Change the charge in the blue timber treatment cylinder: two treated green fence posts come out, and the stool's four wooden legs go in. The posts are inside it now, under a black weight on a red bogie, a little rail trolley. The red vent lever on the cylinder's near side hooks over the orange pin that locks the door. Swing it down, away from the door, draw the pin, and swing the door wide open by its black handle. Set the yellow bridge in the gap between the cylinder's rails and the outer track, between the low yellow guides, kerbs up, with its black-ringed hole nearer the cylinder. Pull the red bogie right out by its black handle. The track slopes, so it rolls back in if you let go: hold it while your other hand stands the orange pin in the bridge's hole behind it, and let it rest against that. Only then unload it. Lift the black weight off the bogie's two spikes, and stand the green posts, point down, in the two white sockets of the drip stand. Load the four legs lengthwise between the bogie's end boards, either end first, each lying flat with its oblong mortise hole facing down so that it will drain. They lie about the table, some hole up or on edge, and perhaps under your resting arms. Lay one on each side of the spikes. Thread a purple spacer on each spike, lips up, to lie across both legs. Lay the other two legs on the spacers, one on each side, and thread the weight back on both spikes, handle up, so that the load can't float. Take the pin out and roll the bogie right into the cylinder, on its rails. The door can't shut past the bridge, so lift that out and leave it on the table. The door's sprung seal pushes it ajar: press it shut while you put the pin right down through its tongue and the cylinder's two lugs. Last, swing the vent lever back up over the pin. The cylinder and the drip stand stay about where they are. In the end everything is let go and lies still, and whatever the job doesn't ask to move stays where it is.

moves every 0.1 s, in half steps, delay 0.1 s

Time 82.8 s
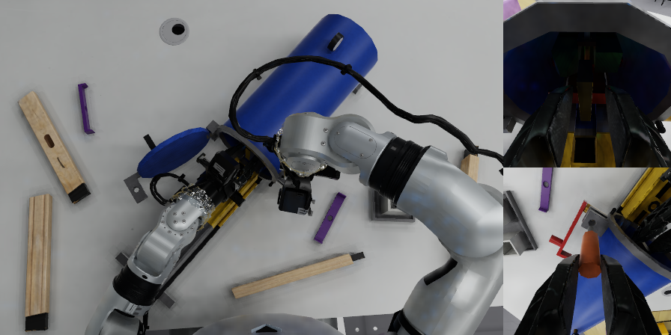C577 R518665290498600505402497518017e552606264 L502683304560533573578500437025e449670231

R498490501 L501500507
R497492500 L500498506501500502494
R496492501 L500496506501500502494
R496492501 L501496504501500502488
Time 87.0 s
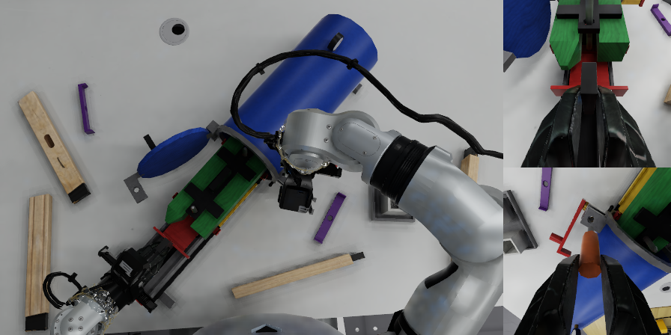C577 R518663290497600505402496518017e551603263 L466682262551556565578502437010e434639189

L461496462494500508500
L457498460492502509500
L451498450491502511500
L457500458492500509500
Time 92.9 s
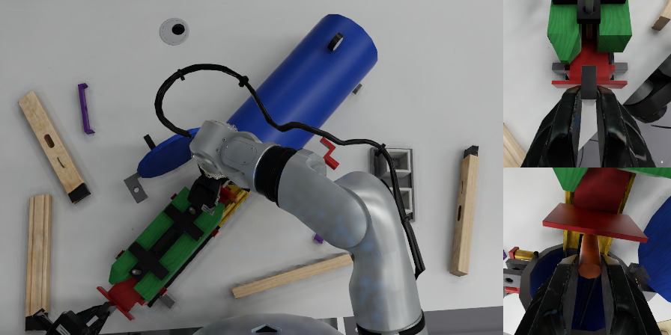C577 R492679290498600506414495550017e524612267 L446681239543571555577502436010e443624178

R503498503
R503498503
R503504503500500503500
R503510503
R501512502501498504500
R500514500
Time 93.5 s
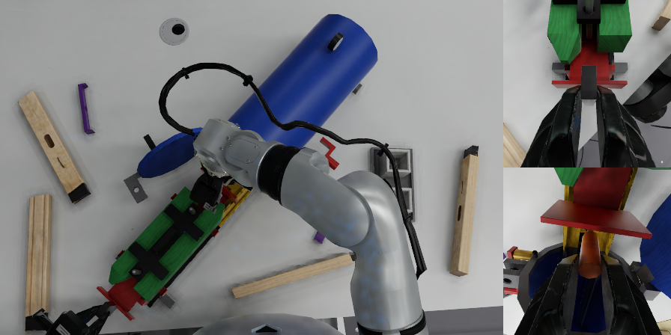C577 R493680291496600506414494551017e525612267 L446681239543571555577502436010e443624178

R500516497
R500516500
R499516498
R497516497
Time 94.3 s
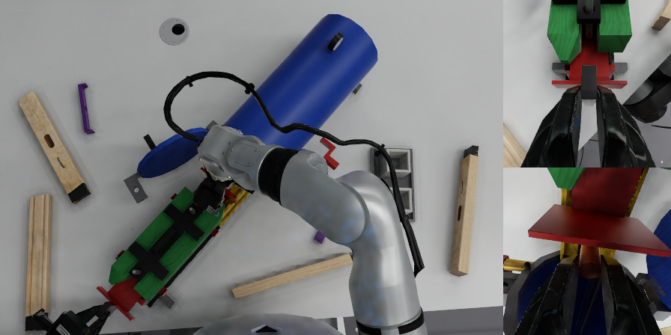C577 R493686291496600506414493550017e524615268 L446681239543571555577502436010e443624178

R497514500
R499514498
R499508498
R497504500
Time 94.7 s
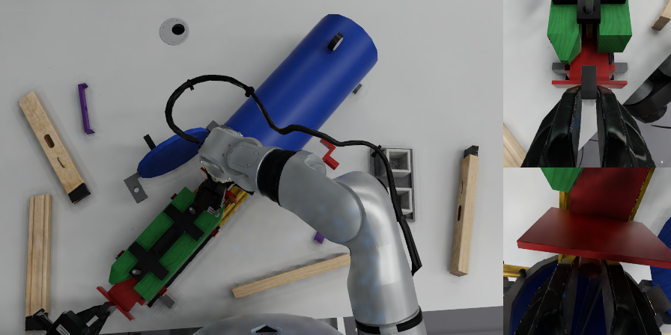C577 R493688291495600506414493550017e524616268 L446681239543571555577502436010e443624178

R497502497
hold
hold
hold
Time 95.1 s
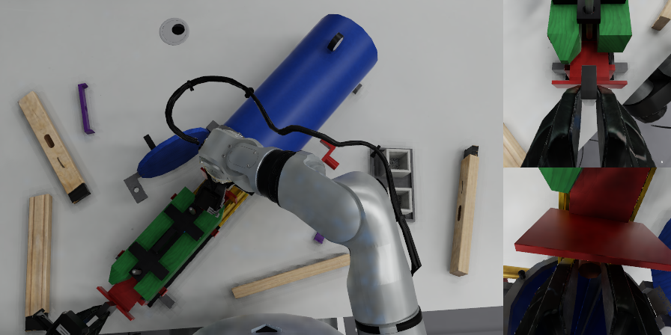C577 R493688291496600506414493550017e524617268 L446681239543571555577502436010e443624178

R497500500500498500514
R499500498500498500509
hold
hold
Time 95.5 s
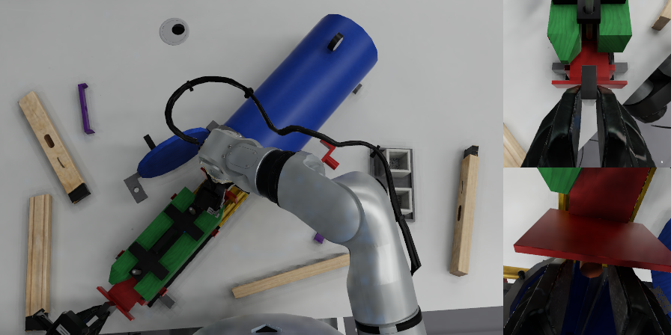C577 R493688291496600506414493550026e524616268 L446681239543571555577502436010e443624178

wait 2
R499470498498502501500
R499440496495502504500
R498442491495502504500
R494462481484504512500
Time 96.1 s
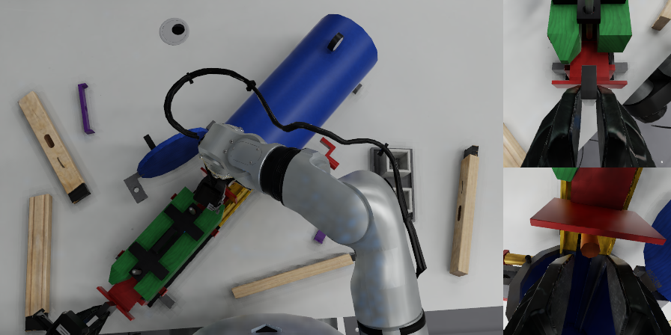C577 R493681292495600507414492551026e526613268 L446681239543571555577502436010e443624178

R493476477475506520500
R491476478470510526500
R489478478467512529500
R489478478467512532504 L504500505
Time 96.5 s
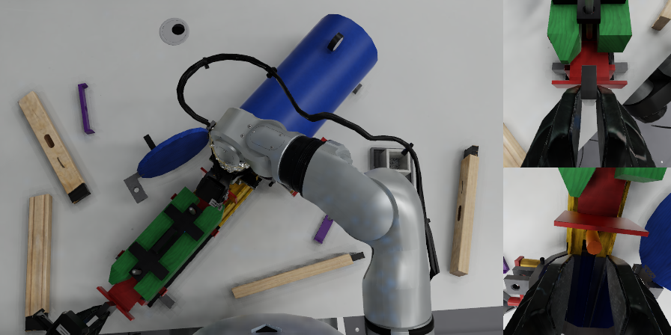C577 R493677288483598492418490557026e532612269 L446681239543571555577502436010e443624178

R489476478468514533500 L509502511
R489474478471514534500 L513500515
R489474475471514534500 L515502517
R490476474471514534500 L515500517
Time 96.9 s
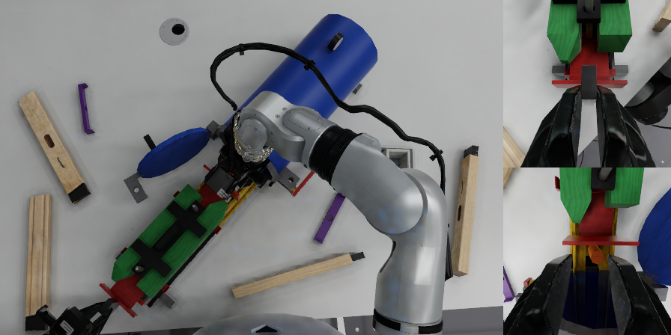C577 R493674285464591479427486567029e539615270 L447681241543572555577503436010e442624179

R493476474471516534500 L515500517
R494476476472516535505 L511500512
R494474476474518537505 L507500508
R497476476476520537500 L504500505
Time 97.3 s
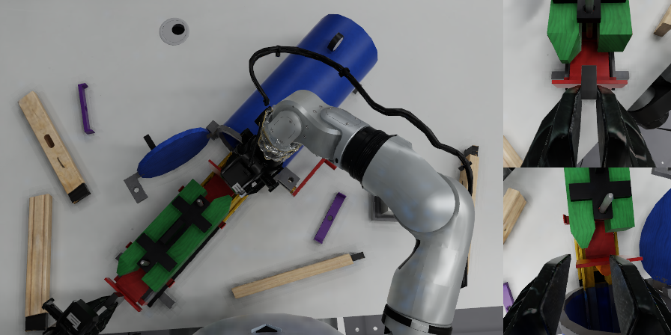C577 R494672282445578471438486577033e548617269 L448681242543572554577503436010e441624180

R500476476476520537500 L504500505
R504478475479522537500 L505500503
R509478476481522536500 L504500502
R513480475481524536505 L503500503
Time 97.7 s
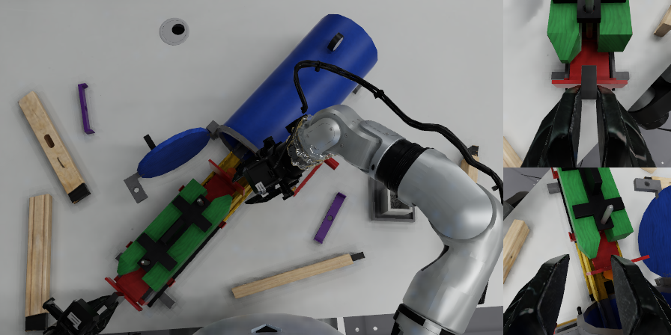C577 R497670279427563472454485588034e559621266 L449681242543572554577503436010e441624180

R516482475482524534505e559528467 L503500503
R523484477484526533500e559528461 L504500502
R527484479485526532500 L504500502
R534486478488528529500 L504500502
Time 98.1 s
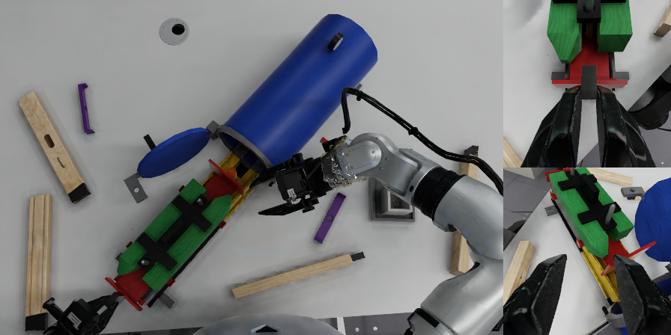C577 R503670276413547482474489596038e569625259 L449681242543572554577503436010e441624180

R540490478487530530500 L504500502
R548494479487530528500 L503500503
R549496480489528523500
R538494485492522518500
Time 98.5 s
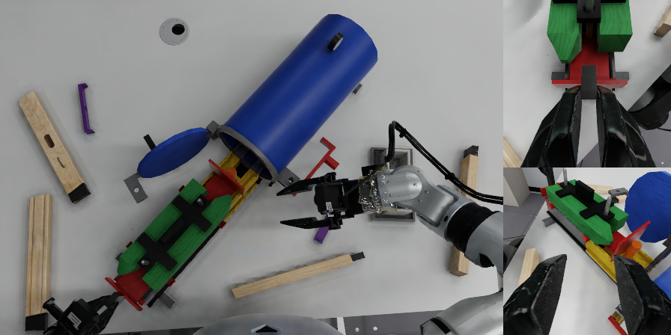C577 R512671273406534497495494600038e577627250 L449681242543572554577503436010e441624180

R529496488492516515500 L504500502
R525498489495514512500 L504500502
R525498492495512510500 L504500502
R522498494495510507500 L503500503
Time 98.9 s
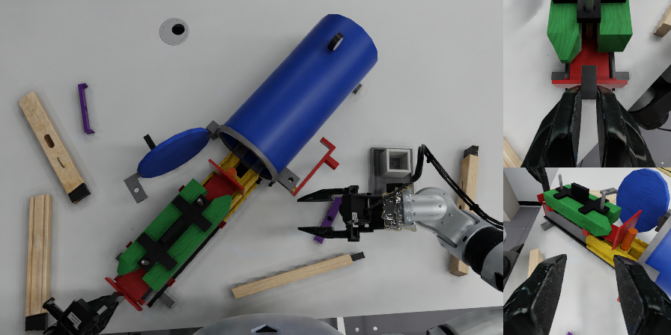C577 R518671271404529505504497600038e580627245 L449681242543572554577503436010e441624180

R517498495495508507500 L503500503
R514500495495508507500 L504500502
R513500494495508507500 L504500502
R514500495495508507500 L503500503
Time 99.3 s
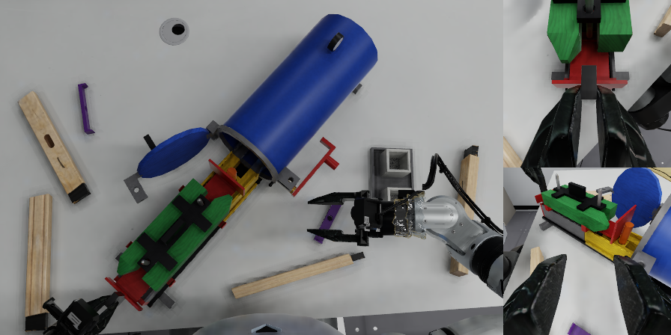C577 R521671270404527509509498600038e581627243 L449681242543572554577503436010e441624180

R514498495494508505500 L503500503
R510498496495506504500 L504500502
R503498497495504504500 L504500502
R499498496 L503500503
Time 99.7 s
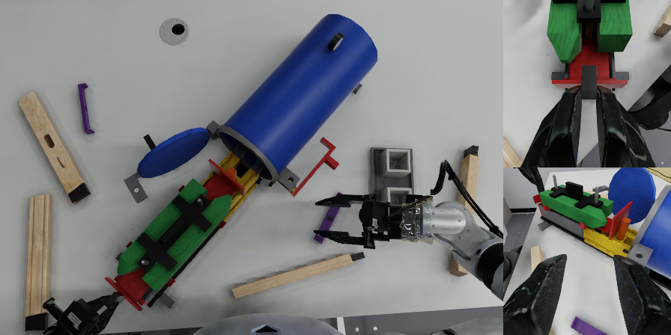C577 R523672270404526511511499599038e581627242 L449681242543572554577503436010e441624180

hold
L504500502
L504500502
L504500502
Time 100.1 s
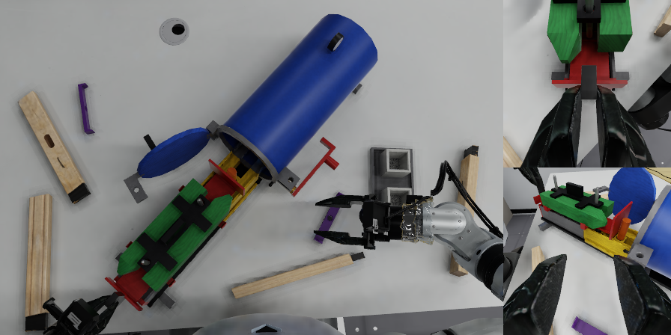C577 R523672270404526511512500599038e581627241 L449681242543572554577503436010e441624180

hold
hold
L503500503
hold
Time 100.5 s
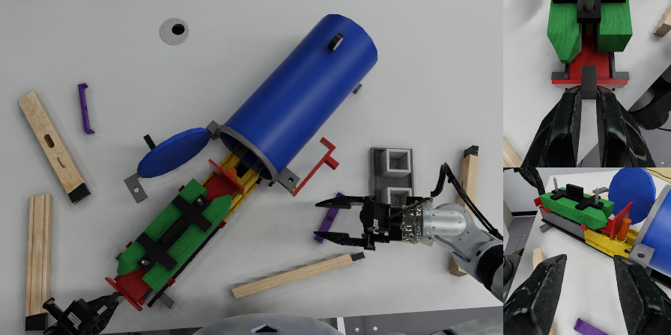C577 R523671270404525512512501599038e582628240 L449681242543572554577503436010e441624180

hold
Re507518478 L504500502
Re514536458 L504500502
R498492507507498499500e515550447 L504500502
R494476521517496498500e507554451 L503500503
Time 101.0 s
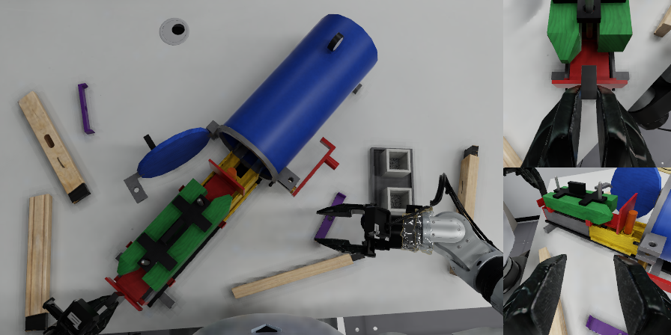C577 R523674267404524512514509599038e583634235 L449681242543572554577503436010e441624180

R496474525519496497500e500560457
R500478524517498495500e494562463 L504500502
R503484519512500495500e487566467 L504500502
R505490512508500493500e479566470 L504500502
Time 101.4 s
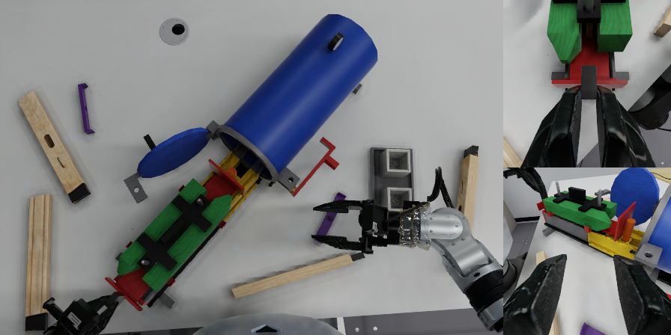C577 R522672269403522511513504599038e582645227 L449681242543572554577503436010e441624180

R506494510505500493500e472566477 L503500503
R507498508505500493500e475550487
R507500505503502495500
R506502500502500493500 L504500502
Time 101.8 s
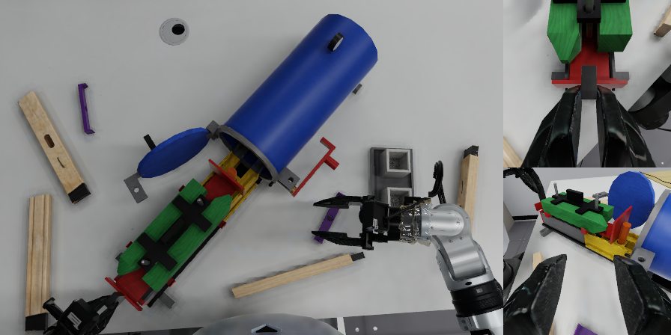C577 R522671270404523512513501599038e579654224 L449681242543572554577503436010e441624180

L504500502
L504500502
L504500502
L504500502
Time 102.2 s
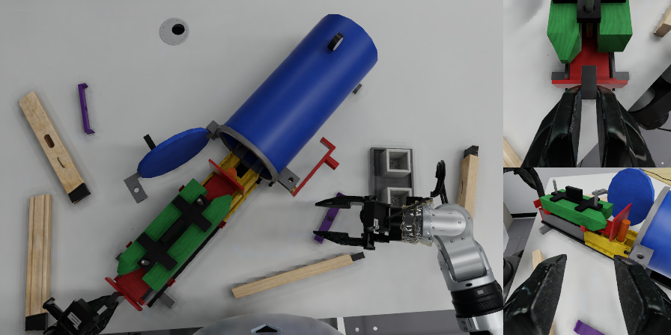C577 R522671270404524512513501599038e578655224 L449681242543572554577503436010e441624180

hold
hold
L503500503
L503500503
L504500502502500499518
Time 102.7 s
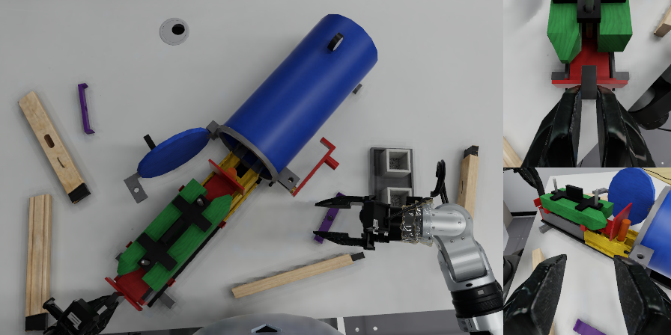C577 R522671270404525512513501599038e578655224 L449681242543572554577503436010e441624180

L504500502502500499518
L508496503503502497511
L510496505
L510496505
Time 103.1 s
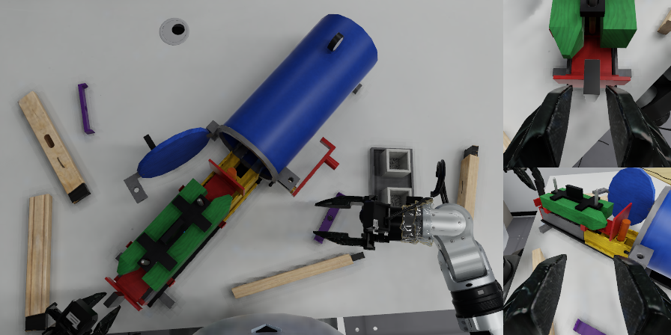C577 R522671270404525512512501599038e578655224 L448682242541573554578503437027e442624180

L510496502
L511496504
R473486500502494496500 L506482498503504497500
R448472498505486490500 L502468493503504497500
R431466494505480485500 L498456491505504496500
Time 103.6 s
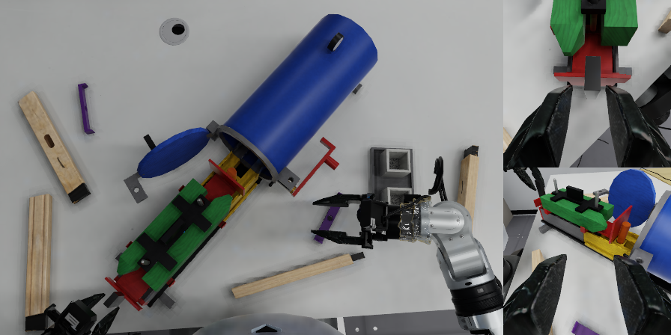C577 R519668270404528509508497600038e578654228 L446681241540574554578503438027e442622179

R427468490501480483500 L500450494506504495500
R426470488501480483500 L498450494506504495500
R430476487498480483500 L496452493506504498500
R430478490498478483500 L502466499506504498500
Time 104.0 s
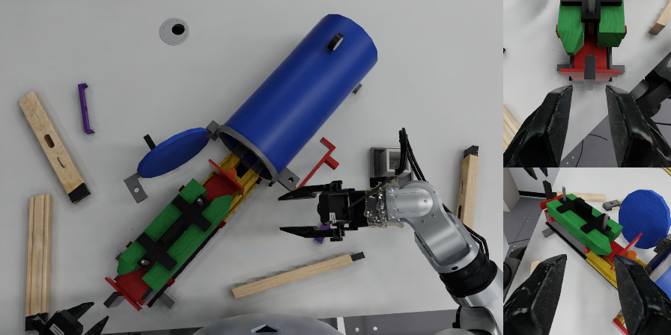C577 R506661270407538498494490599038e576650241 L445674238541574553577503437027e445619178

R428480491498478480500 L505480503506502498500
R441488491497482481500 L507490505505502496500
R441494491497480479500 L508492503505502496500
R434492494500476476500 L508494503
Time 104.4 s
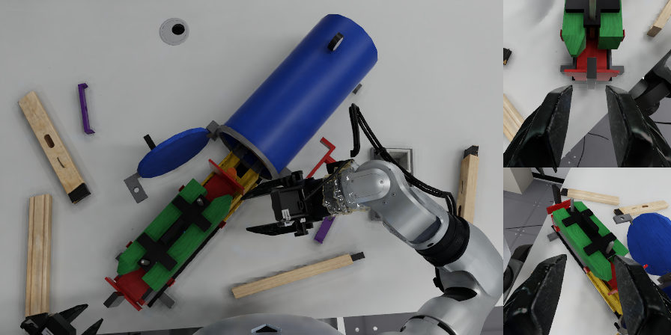C577 R495656269413548487479489597038e568646255 L444672238541574554577503437027e446618177

R452496500500482482500 L508494503
R460508503501484480496 L508494503
R454508506504480478500 L508494503
R445510504509472474500 L508494503
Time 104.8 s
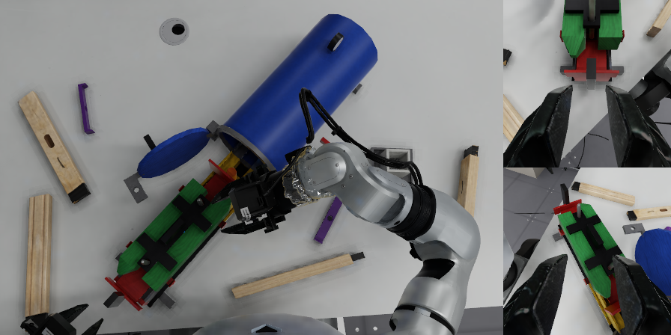C577 R485654267422558476463489592035e557640265 L444672238541573554577504437027e446618177

R453520507509472471500 L508494503
R461530510510472472500 L508494503
R467536511512472474500 L507496502
R475542511510474475500 L504496502
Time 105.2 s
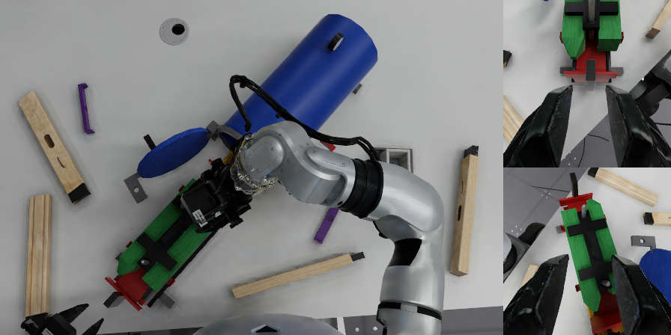C577 R478658268439571466445492583035e544633271 L445671239542573555577504437027e446618177

R481538512510476478500 L504498502
R486532512508480482500
R489526509508484485500
R494520508508488488500e473478500
